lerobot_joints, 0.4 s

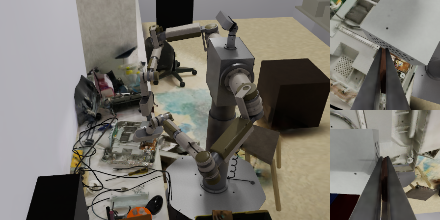R joints -13 79 -87 -95 -85 -87, 417 -70 99, -12 6 -99, -28 -96 -2, 0. L joints 22 51 -107 -73 47 7, 463 98 90, 16 -55 -82, -96 -27 -1, 0. Camera 502 1559 1296, -9 -82 -56, -99 11 0
{"right_j1.pos": -12.7, "right_j2.pos": 79.4, "right_j3.pos": -87.1, "right_j4.pos": -95.2, "right_j5.pos": -85.4, "right_j6.pos": -87.3, "right_grip.pos": 0, "left_j1.pos": 22.2, "left_j2.pos": 50.9, "left_j3.pos": -106.6, "left_j4.pos": -72.9, "left_j5.pos": 46.8, "left_j6.pos": 7.2, "left_grip.pos": 0}

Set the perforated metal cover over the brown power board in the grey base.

{"right_j1.pos": -12.5, "right_j2.pos": 83.8, "right_j3.pos": -82.7, "right_j4.pos": -95.2, "right_j5.pos": -85.8, "right_j6.pos": -91.2, "right_grip.pos": 0, "left_j1.pos": 22.2, "left_j2.pos": 48.0, "left_j3.pos": -109.1, "left_j4.pos": -72.6, "left_j5.pos": 47.5, "left_j6.pos": 7.2, "left_grip.pos": 0}
